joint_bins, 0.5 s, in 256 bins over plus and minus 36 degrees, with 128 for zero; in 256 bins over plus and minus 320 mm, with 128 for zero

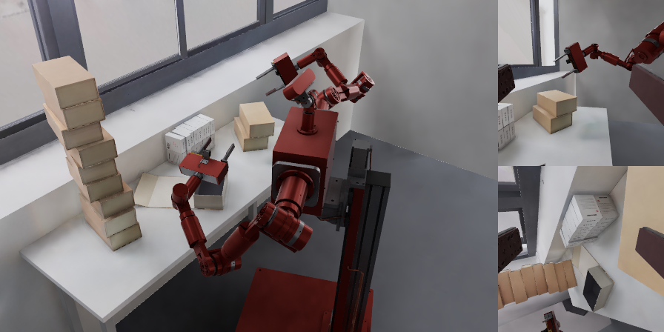R joints 48 -25 -13 -75 118 85 31, 362 -697 290, 80 38 -47, -43 -20 -88, 94. L joints -120 -98 135 -87 -107 50 72, 391 -115 307, -20 -95 26, -98 21 1, 94. Torso joints 589. Base. Head -12 41. Camera -120 1393 1293, 21 -80 -56, -97 -26 0

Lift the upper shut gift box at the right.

151 112 128 156 119 143 92 255 128 128 128 128 128 128 128 255 128 128 128 128 128 128
